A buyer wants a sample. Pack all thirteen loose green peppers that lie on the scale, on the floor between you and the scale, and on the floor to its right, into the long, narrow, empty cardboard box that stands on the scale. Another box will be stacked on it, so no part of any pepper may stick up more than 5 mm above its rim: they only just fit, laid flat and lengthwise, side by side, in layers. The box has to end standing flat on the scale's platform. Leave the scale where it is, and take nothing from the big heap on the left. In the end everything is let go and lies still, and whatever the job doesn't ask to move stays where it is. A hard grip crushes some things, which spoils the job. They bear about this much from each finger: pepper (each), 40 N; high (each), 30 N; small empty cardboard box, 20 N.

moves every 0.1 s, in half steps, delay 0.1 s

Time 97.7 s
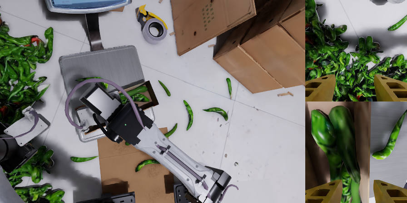C574 R504663266486595526465470589033 L447649235499600499574499433044

hold
hold
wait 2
R530502500498502500500
R561502501496506499500
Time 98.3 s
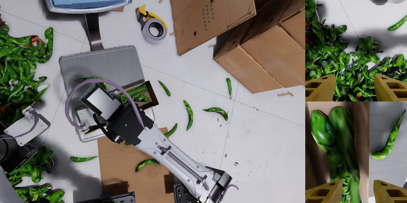C574 R504662266486595527465470589033 L447649235499600499574499433044

R587506499492508497500
R573512501492506497500
R569522496490504497505
R574530489486502496505
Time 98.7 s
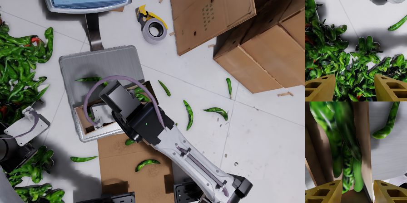C574 R515659267487595528471469591033 L447649235499600499574499433044

R587530487484504496500
R566522492488502498500
R564524491490502499500
R569530488488500498500
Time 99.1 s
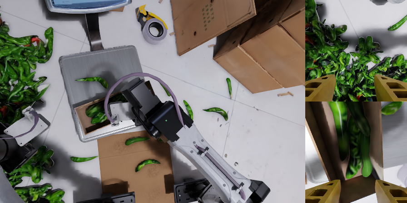C574 R527659267489596526476472593037 L447649235499600499574499433044

R585538486484502498500
R566534492486500498500
R564534489488500498508
R567538486488500498508
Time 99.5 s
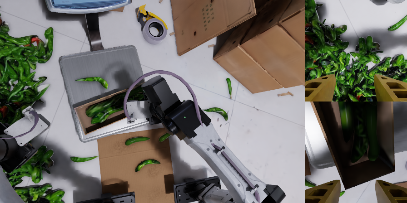C574 R539660268490597524481475595038 L447649235499600499574499433044

R580542482484502498500
R563538487486500498500
R563540487488500500500
R567544486488500500500
